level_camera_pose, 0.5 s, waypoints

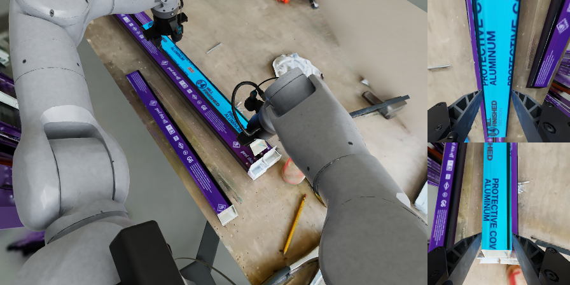R 101 636 364, -18 95 25, 80 0 60, 46. L -154 629 702, -10 98 17, -80 2 -60, 46. Camera 735, 0 88 48, 100 0 0
R525659341482595525580500560046 L461657426490598517420502440046

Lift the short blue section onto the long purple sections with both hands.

R524671345481595525580500560034 L461670429487598517420500439033
